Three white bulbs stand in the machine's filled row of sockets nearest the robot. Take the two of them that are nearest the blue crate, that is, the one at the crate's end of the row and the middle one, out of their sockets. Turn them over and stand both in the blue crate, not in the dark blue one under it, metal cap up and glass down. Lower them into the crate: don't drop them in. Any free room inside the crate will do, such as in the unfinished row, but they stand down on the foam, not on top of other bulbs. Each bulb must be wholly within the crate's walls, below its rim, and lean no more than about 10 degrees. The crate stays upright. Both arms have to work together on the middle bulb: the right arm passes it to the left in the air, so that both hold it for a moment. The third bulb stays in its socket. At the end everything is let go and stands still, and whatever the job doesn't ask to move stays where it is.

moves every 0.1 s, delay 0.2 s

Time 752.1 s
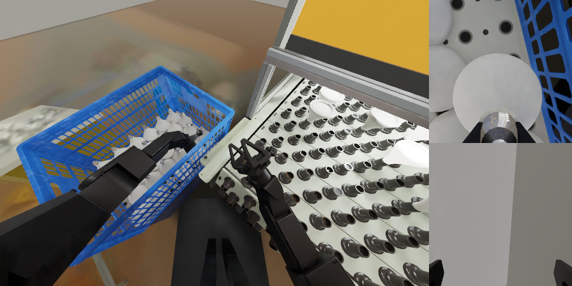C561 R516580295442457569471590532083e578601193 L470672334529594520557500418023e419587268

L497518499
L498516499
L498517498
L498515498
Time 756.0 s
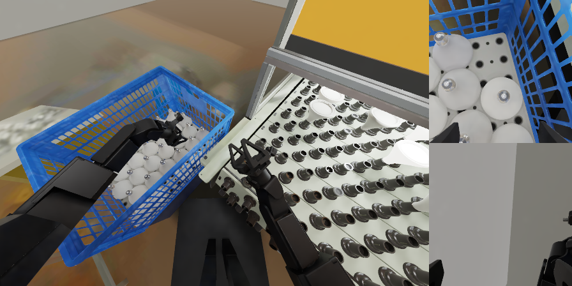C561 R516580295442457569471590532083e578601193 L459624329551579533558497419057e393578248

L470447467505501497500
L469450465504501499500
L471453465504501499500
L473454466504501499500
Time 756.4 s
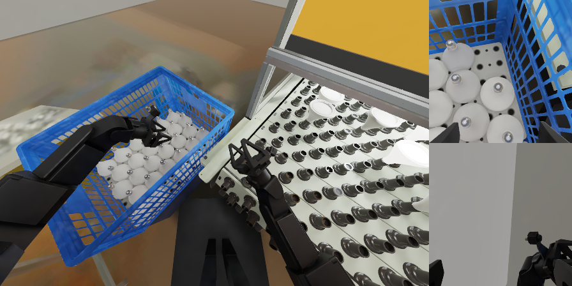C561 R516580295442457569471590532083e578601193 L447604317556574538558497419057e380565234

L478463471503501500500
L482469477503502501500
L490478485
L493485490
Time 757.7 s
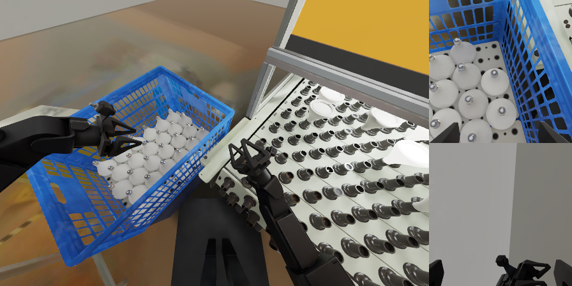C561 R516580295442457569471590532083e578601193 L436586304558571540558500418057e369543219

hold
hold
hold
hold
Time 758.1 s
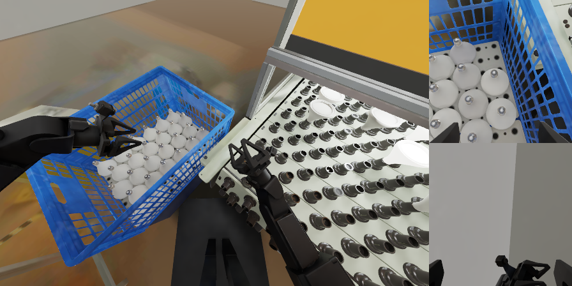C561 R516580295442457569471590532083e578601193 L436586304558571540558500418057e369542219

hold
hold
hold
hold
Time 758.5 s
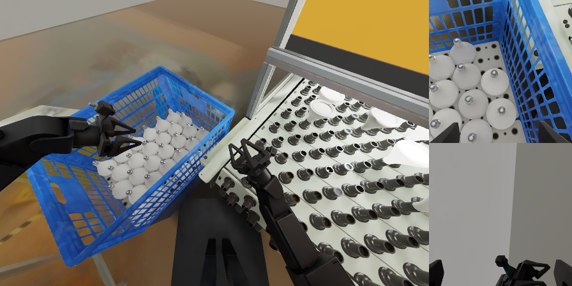C561 R516580295442457569471590532083e578601193 L435586304558571540558500418057e369542219

hold
hold
hold
hold
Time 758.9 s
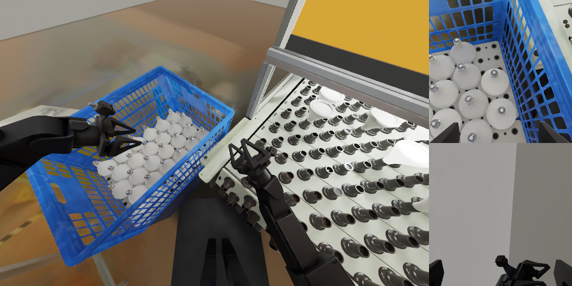C561 R516580295442457569471590532083e578601193 L435586304558571540558500418057e369542219

done
